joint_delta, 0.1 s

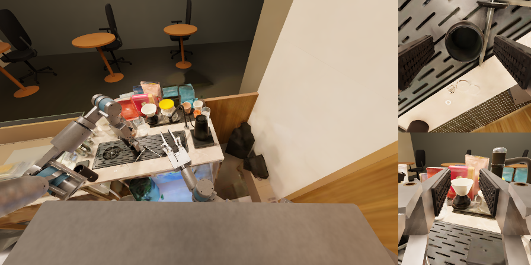R joints 117 -103 -150 -73 -61 32 76, 489 176 230, 87 50 0, 50 -87 0, 34. L joints -122 -70 124 -88 -33 104 -8, 497 405 72, 1 0 -100, -41 -91 0, 69. Torso joints 127. Base. Camera 55 1 781, 62 0 -78, 1 -100 0

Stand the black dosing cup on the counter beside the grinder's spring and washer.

R500500500500500500500501 L506500502508505488503502
